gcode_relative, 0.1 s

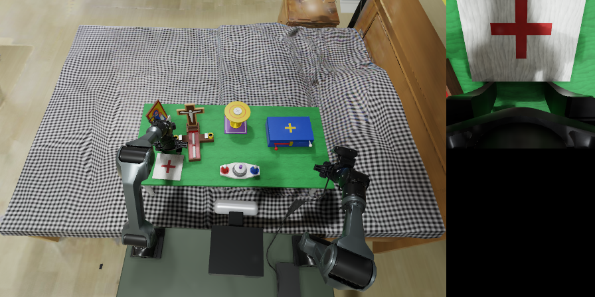R 268 -382 460, 51 -15 -85, 27 96 0, 56. L 407 270 280, 5 0 -100, 3 100 0, 65. Camera -138 21 1347, 47 1 -88, 5 -100 2

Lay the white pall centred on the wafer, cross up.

T1 G91 G1 X0.0 Y0.0 Z0.0 A0.0 B0.0 C0.0 S56.5
T2 G91 G1 X-1.5 Y0.5 Z0.2 A0.0 B0.0 C0.3 S66.4
